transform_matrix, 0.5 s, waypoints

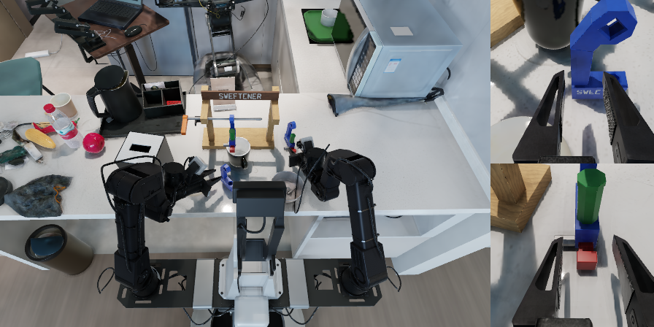R 464 -178 40, 91 24 -34, 26 -97 0, 37. L 320 121 85, 60 -71 -37, -76 -65 0, 28. Camera -172 32 904, 55 -2 -84, -1 -100 1
right matrix: 0.327 0.256 0.910 0.464 0.085 -0.967 0.241 -0.178 0.941 -0.001 -0.338 0.040; gripper: 0.037
left matrix: 0.237 -0.761 0.604 0.320 -0.278 -0.649 -0.709 0.121 0.931 0.000 -0.365 0.085; gripper: 0.028

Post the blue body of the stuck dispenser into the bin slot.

right matrix: 0.328 0.256 0.909 0.464 0.086 -0.967 0.241 -0.178 0.941 -0.001 -0.339 0.040; gripper: 0.038
left matrix: 0.240 -0.757 0.608 0.341 -0.276 -0.654 -0.705 0.098 0.931 0.002 -0.366 0.070; gripper: 0.029
